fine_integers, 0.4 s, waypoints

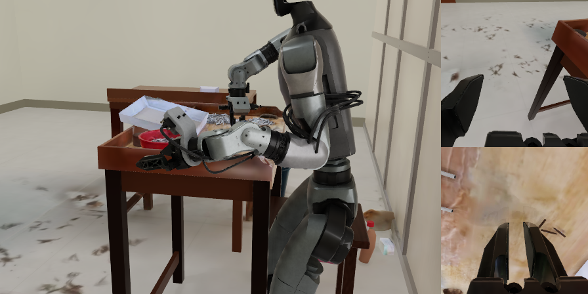R 208 -265 35, -2 2 -100, 94 33 -1, 13. L 287 214 84, 92 -24 -30, -24 -97 4, 82. Camera -68 1071 367, 23 -93 -27, -97 -24 1
20785,-26544,3532,-17997,-25441,-103,1283,28660,21430,8360,23840,-2557,17407,8176

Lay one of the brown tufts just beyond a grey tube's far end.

24130,-25943,3154,-23304,-20897,-319,1190,28660,21430,8360,23831,-2559,17416,8180
